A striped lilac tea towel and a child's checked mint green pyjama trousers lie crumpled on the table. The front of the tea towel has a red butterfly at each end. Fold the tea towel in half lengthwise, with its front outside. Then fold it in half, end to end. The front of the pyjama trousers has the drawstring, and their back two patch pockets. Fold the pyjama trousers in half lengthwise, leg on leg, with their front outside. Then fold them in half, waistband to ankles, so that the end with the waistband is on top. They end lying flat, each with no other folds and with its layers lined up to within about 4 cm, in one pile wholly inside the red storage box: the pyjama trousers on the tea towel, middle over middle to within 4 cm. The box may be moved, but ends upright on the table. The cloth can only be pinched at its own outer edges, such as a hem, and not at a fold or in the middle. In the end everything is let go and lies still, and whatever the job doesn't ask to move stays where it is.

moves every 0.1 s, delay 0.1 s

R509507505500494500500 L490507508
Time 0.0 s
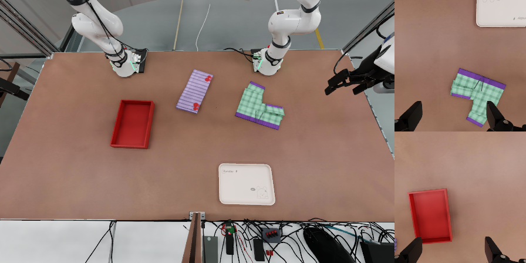C570 R344611323501600504401500514089e358569435 L620619329503600500400503501089e624565447

R517515509499488500500 L481514517499501500500
R525521513499483499500 L472519524499502500500
R529523518498481499500 L466521531
R530521524497480499495 L464520536497502501495
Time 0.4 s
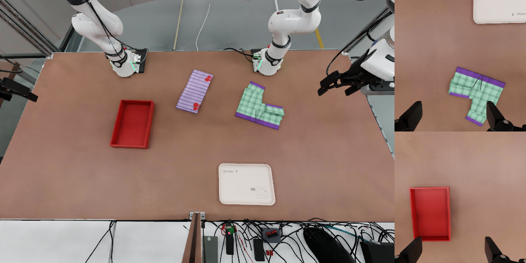C570 R349618324501600505400501501089e359568437 L614624333504600502400504504089e624565450

R530520526497479499495 L465519537497501501495
R529520528496479499494 L467519538496501501494
R529520527496479499500 L468520537496501501500
R528521526496479499500 L468521536497501501500
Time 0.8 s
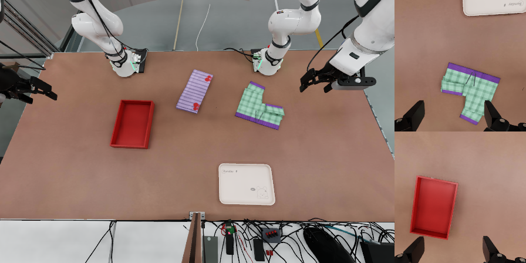C570 R358624329501600504402502480083e361566444 L604631341503600500400503507083e623565458

R528521526497479499500 L468521536497501501500
R528521525497479499500 L468521535497501501500
R529521524496480499500 L468520534497501501500
R529521523496480499500 L468520534497500502495
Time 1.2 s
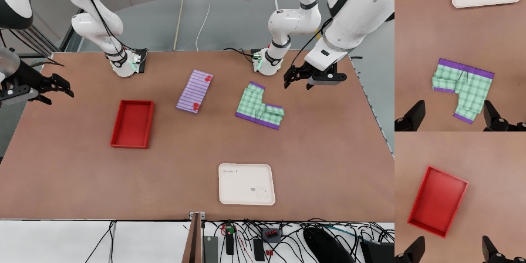C570 R367632334501600504408502460083e361565450 L594638350503600500401503510082e623565466

R529521524496480498500 L468520534496500502495
R529520524496479498494 L469520534496500501494
R529520524496479498494 L469520534496501501500
R529520524497480498493 L469519534497501501500
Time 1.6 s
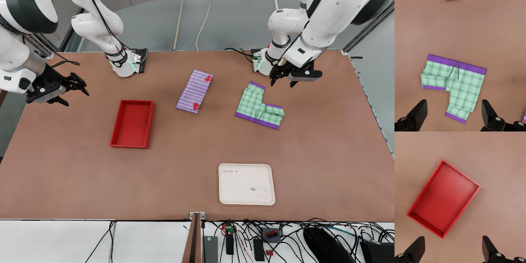C570 R375640338500600503419502442077e362565455 L585645359503600498401503512076e623566472

R530519524497480497500 L470519533497501501500
R530519523497480497500 L470519533497501501500
R530519522496480497500 L470519532496500501500
R530519522496480497500 L470519532496500502500
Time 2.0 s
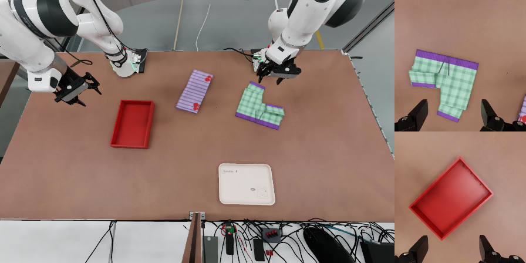C570 R384647343501600502433502426075e362565459 L575652367502600498401503514076e623567477

R530519523496479497500 L470519532496500502500
R530518523497479496495 L471519532497501501494
R530518523497480496495 L471519532497501501494
R529518522497480497494 L470519532497501501493
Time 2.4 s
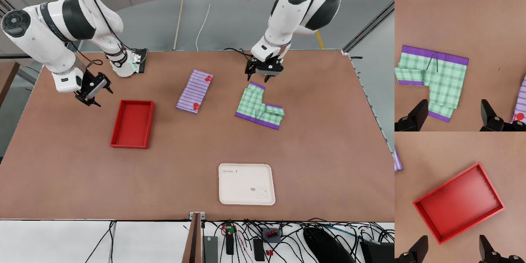C570 R393655348502600502450502414071e362565461 L565658376502600497401502517070e624567480

R529518522497480497500 L470519531496501501500
R530518522497480497500 L471519531496500502500
R530518522497480496500 L471518531496500502500
R529517522497480496500 L472518531497500502500
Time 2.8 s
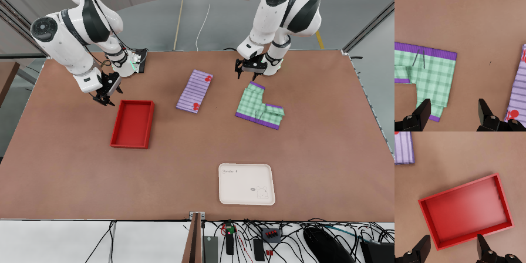C570 R401662353502600501469502405069e362565462 L555666385501600495402502519069e624568481

R529517522498480496500 L472518530497501501500
R529517521498480496495 L472518530497501501495
R529517520498480496495 L470519529497501501495
R529518520499480496494 L469520529498501502494
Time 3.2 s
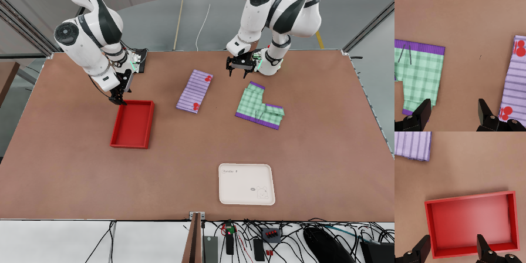C570 R410669358504600501489502401065e362565462 L547671393501600493402502522064e623568482

R530520519499480496500 L468522529
R530521518500480497500 L467524528499500502500
R531523516500480497500 L466525528499501502500
R532524515500480497500 L465525529
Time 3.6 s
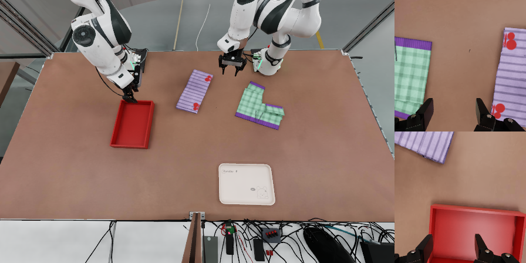C570 R418675364505600502510502401063e363565461 L538677402500600491403502524063e622568482

R533525514501480496500 L465525529500501502500
R533525514501480496495 L465524529
R533525514501480497495 L464524529500501501500
R533525514501480497494 L464524528500501501494
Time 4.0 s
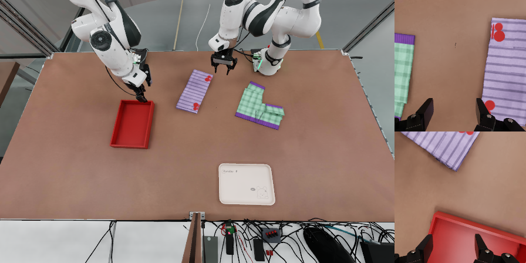C570 R427683369506600504533502406058e366565457 L528686412498599490403501525062e618567477

R533525514501480497500 L463523527500502501494
R533525514501480497500 L463522525500502501493
R532525514501480497500 L463522523
R533525514501480497500 L462522523500502500500
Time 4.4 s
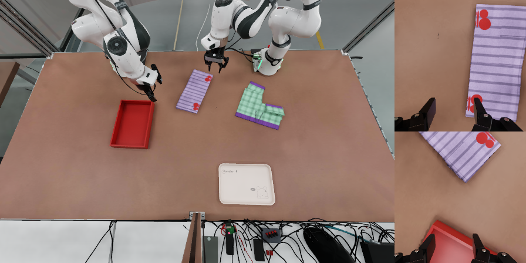C570 R435690373505600506550503413057e369566453 L520692420498599489404501528055e614566471

R533524514501480496500 L461522523
R534524514501480496495 L460522524500502501500
R534524514501480497495 L459522525
R535524513502480497494 L459523526502501502495
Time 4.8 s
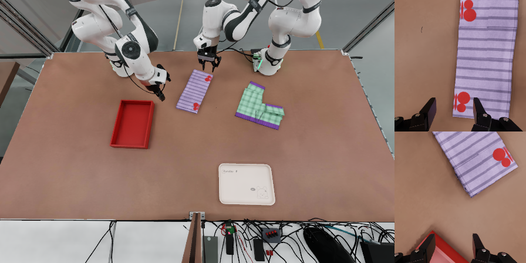C570 R443698378505600508567502426052e373567448 L511698427498599485405503530055e607567459

R536524512502480497500 L459523528503501502495
R536524511502480497500 L458524529504502502494
R537524511501480497500 L459525531504502502500
R535523510501482497500 L462524529503502501500
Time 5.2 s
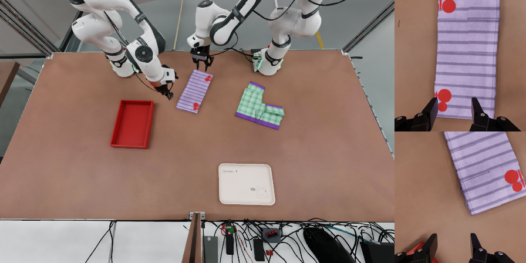C570 R451705383505599510581502441051e378569443 L500705435496599486405500533049e599570443

R531520509501484497500 L467521524
R526516506501486498500 L473517518
R519510502500490498500 L480510510
R516508500500491499495 L483507506
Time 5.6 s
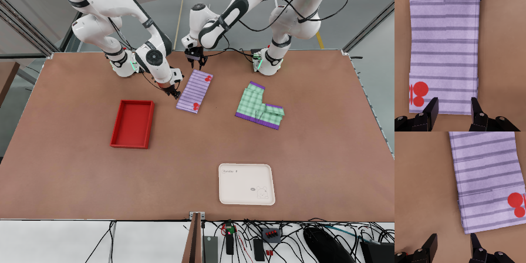C570 R458711387505599513588502453051e383571438 L493711443495599490406499534049e591576434

R515507500499492499495 L485505504497500500500
R514506500499492499495 L486505504497500500500
R513506500499493499500 L488505505
R512506500499493499500 L489505504
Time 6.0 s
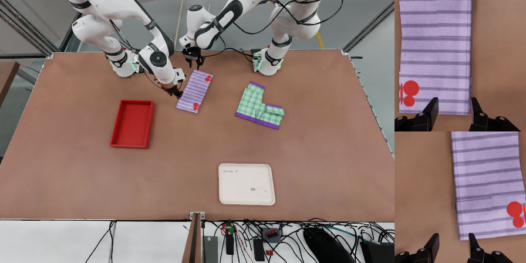C570 R461713388505599513591501459046e385572436 L489713445495599489406499534049e588578433

R512506499499494499500 L489505503
R512506499499494499500 L489505503498500500500
R512506499499494499500 L488505503
R510504498499495499500 L491503502
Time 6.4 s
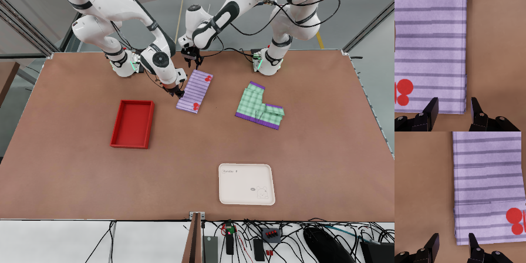C570 R462714389505599514593501462046e386573435 L488714446495599489406499535049e586580432

R508503498499496499500 L493502500
R507501497 L494501498
R506500496 L495500497
R506500496 L495500497497500499500
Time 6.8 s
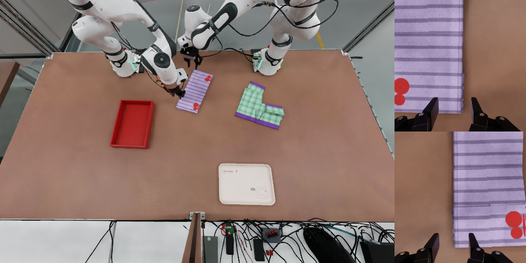C570 R463715389505599514593501464046e387573435 L487715447495599489406499535049e585581432

R505500497 L496500499
R505501498 L497500500
R503501498
R502501499
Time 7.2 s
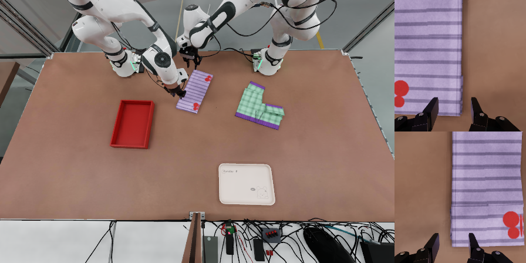C570 R464714388505599513594500465046e387573434 L486715447495599487406500535049e584581432

hold
hold
hold
hold
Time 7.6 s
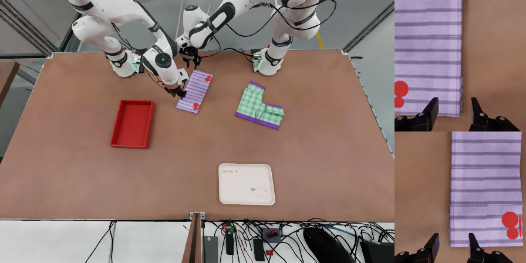C570 R465715388505599513594500466046e388574433 L486715446496599487406500535049e583582431

R498508501 L501508501
R497515502500501500500 L501515502500501500500
R496520503 L501520504
R495517503 L500517505
R495516503 L498516506502501501500
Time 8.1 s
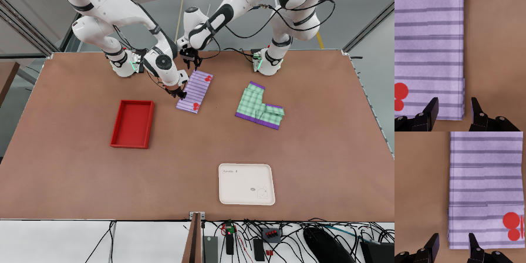C570 R465719388505599513594499466046e389575432 L487719446497599486407502535049e582583431

R495513503 L496513505
R494511503 L496511504
R494510503 L496510504
R493510503 L496510504501501502500
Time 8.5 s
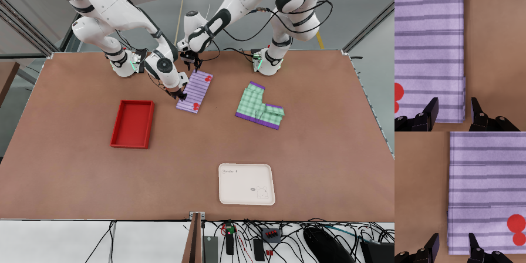C570 R465722389506599513594499466046e390577430 L487723447497599486407502536049e580585430

R493510503 L496510504
R493510503 L496509504
R494507502 L496506504
R494504502 L496503504
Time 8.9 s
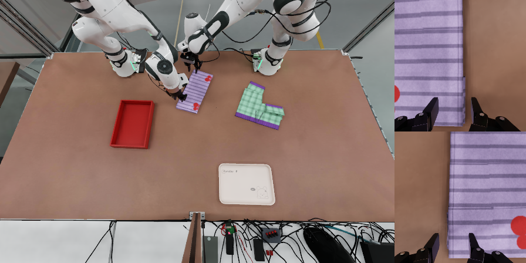C570 R464725389506599513594499466046e391577429 L487725447497599486407502537049e578586429

R494502502 L496501503
R494501501 L497500503
R494500501 L498500502
R494500501
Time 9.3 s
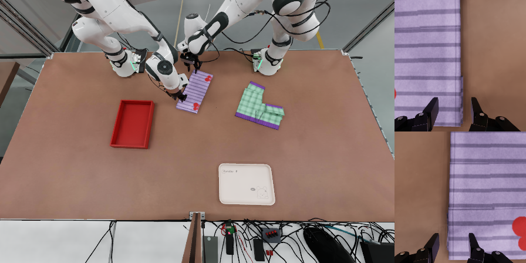C570 R464725389506599513594499466046e391578428 L486725448495599487407501537049e578586429

R494500501
R495499501
R496498500
R498497500
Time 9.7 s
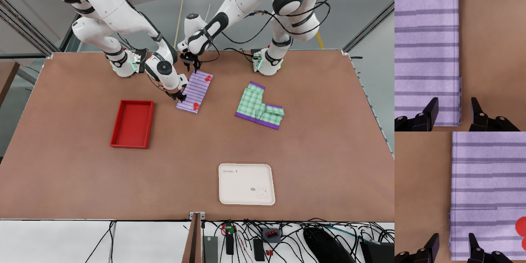C570 R463726389505599513594500465046e391578428 L486725448495599487407500537049e578586429

R499497500
R499497500
R499497501
R499497501
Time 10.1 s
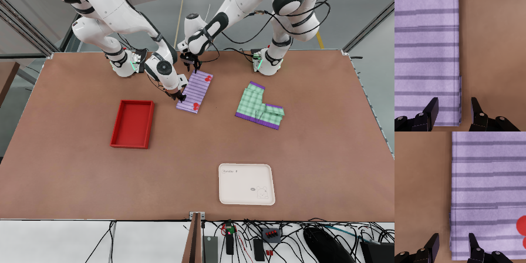C570 R463726389505599513594500465046e391578428 L486726448495599487407500537049e578586429

R499497501
R499497501
R499498501
hold
hold
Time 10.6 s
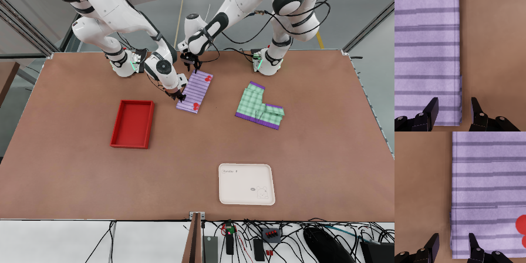C570 R463725389505599513594499465046e391577429 L486726448495599487407500537049e578587429

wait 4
R501505500 L500503499
R501509500 L500507499
R501513500 L500510500
R502515499 L499512501
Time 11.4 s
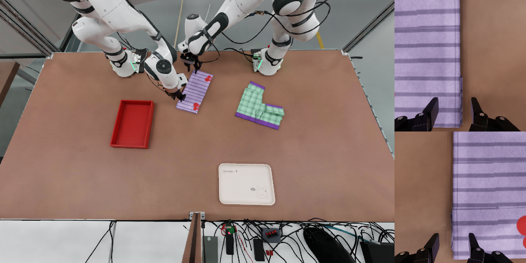C570 R462726390505599513594500465046e391577429 L486726447495599486407500537049e577587429

R503516498 L499512503
R505518498 L498512503
R506520498 L497512503
R506521498 L497512502
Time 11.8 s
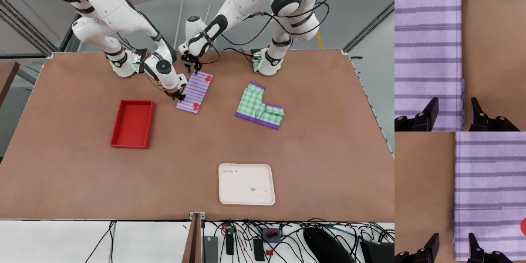C570 R462727390505599512594500465046e391577428 L487729447495599486407500537049e577588429

R506519497501501500460 L496509502501500500460
R506516497501501500460 L496506502501500500460
R506513496501500500460 L495504502501500500460
R507511496501500499471 L497504503501500500470
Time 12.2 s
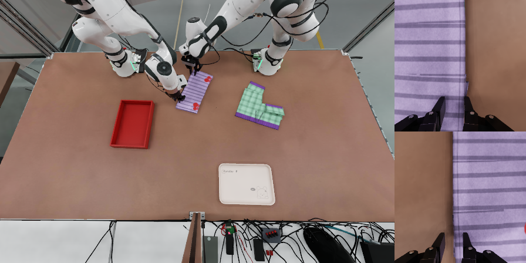C570 R461729390504599513593501464013e392579427 L487730447494599486407500537012e576588429

R508510496500500499487 L498504502501500499488
R507510496501500499488 L498504502501500499488
R506508497501500500488 L498504502501500499488
R505506498501500500489 L498504502
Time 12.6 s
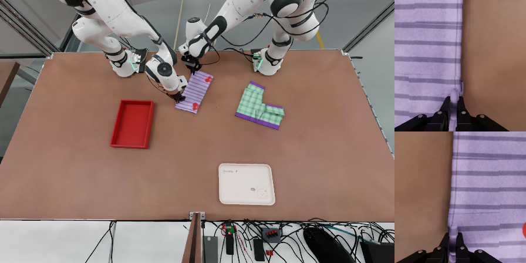C570 R463731390505599513593500464012e393579426 L487730447494599486407499537012e576588428

R502505499 L498504502
R502505500 L498504502
R501505500 L498503502
R501505500 L499503501
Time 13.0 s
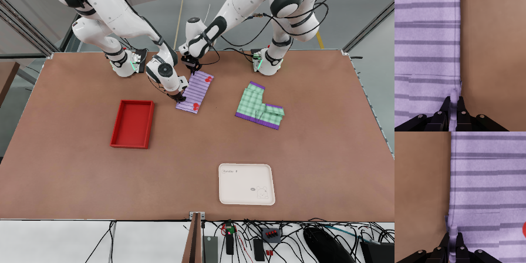C570 R463731389505599513593500464012e393580426 L487730447494599487407499537012e576588428

R500505501 L499503501
R500505501 L500503501
R500505501 L500503501
R499505501 L500502501
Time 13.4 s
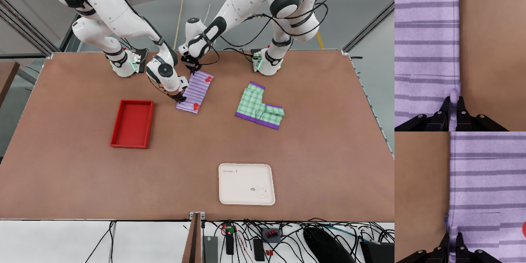C570 R464731389505599513593500464012e394580426 L486730447494599487407500537012e576589428

R499505501 L500502501
R499505501 L501502501
R499505502 L501502501
R499505502 L501502501
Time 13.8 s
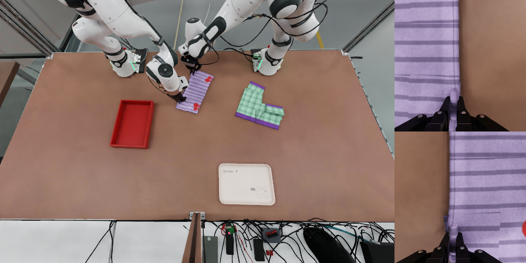C570 R464731389505599513593500464012e394580426 L486730447494599487407500537012e575589428

R499505502 L501502501
R499505502 L501502501
R499505502 L501502501
R499505502 L501502501
R499505502 L501502501
R499505502 L501502501
R499505502 L501502501
R499505502 L501502501
R499505503 L501502501
R499505503 L501502501
R499505503 L501502501
R499505503 L502502501
R499505503 L502502501
R499505503 L502502501
R500494502 L503491501
R501483502 L505480500
R501472502501501501490 L507469499
R499461503 L509458498500503499490
R489448508500508500490 L513446492498508500490
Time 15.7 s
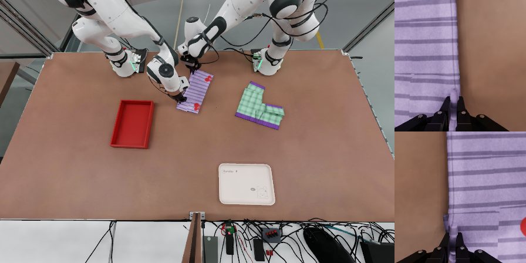C570 R465729388505599513593500464012e393579427 L485728449495599490407499536011e577587428

R478438513500513500490 L517438488497513500490
R471432517500516500490 L522436486496515500490
R465432521500516500490 L526438484495515500490
R464435522500515500490 L528442484495514500490
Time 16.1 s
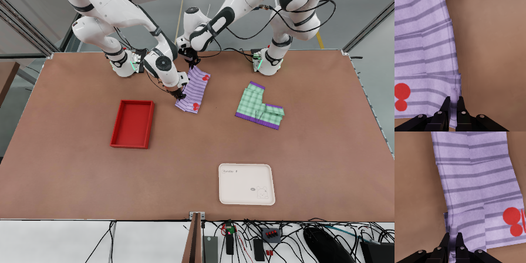C570 R463715388506599512588500452012e387574435 L485712448493599492412497548011e586581431

R465440522500514500490 L528447485494514500490
R470447520500511500490 L526454486494510499490
R475453518500508500490 L523460486493507499490
R480458516501506499490 L521464488493505499490
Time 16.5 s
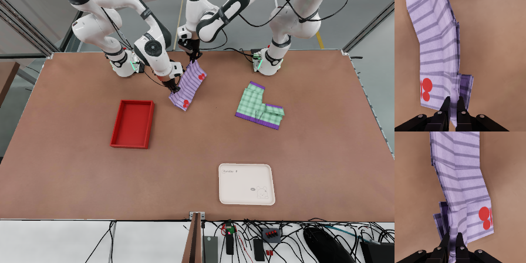C570 R458700391507599511582500443012e378568446 L488698447491599494418496557011e595573438

R482461515501505499490 L519466489494504499490
R484471513501504499490 L518476488494503498490
R486479512501503499490 L518486487493502498490
R487486511 L516495488494501498490
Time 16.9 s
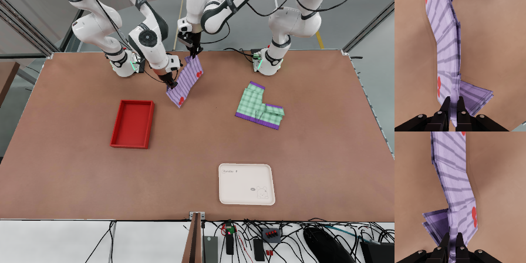C570 R457693392508599510581500441012e374566452 L489690446490599493420497560011e600569445

R487490511 L515499491495501499490
R487491511 L514499491496501499490
R488491511 L513498491496501499490
R490490509 L510497491495500500490
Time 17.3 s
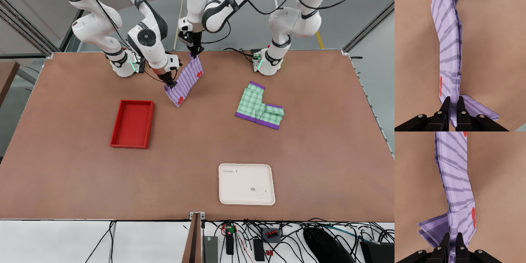C570 R455693393508599512580501439012e373566453 L491691446492599493421497561011e601569448

R493489506 L507495492495500500490
R497490503 L503494495496500501490
R499493500 L500495497497500501490
R501497499 L498496498
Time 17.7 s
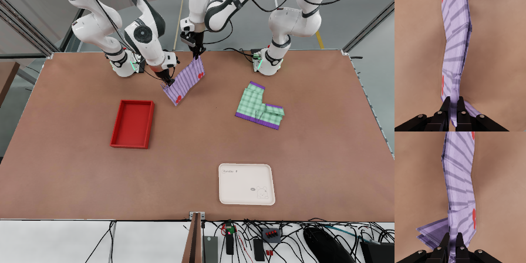C570 R453690395508599511579500439012e371566457 L493690444492599489420500561011e603568451

R502501498 L497499499
R502503498 L497501501
R502503498 L497502502
R503503499 L498502502
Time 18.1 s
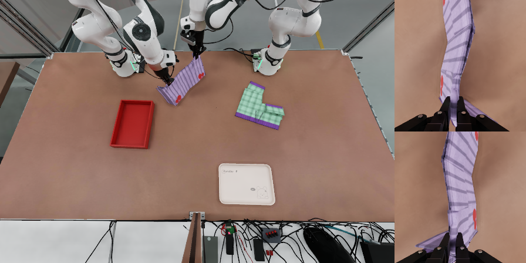C570 R453690395509599511580500440012e370565458 L493689444492599487421501561011e604568453

R503503499 L498502501
R503503499 L498502501
R503503499 L498502501
R503503499 L498502502
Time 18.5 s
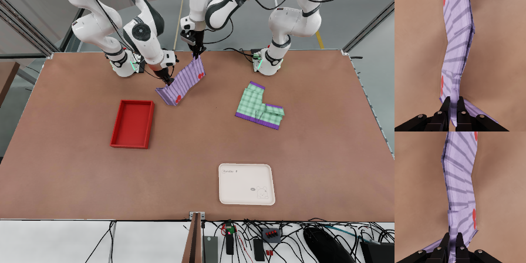C570 R453690395509599511580500440012e370565458 L493689444491599488421501561011e604568453

R503503499 L498502502
R503502499 L498502501
R504501498 L498501501
R504499498
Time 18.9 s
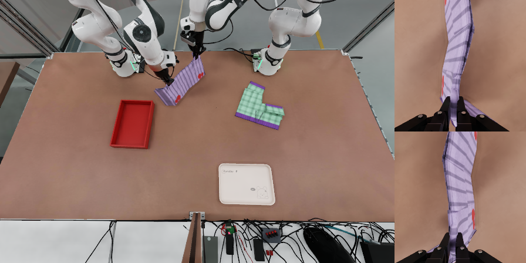C570 R453691395508599512580501440012e370565457 L493690444492599489420500561011e603568452

R503499498 L498499500
R502499499 L498498500
L499498499
L499498499
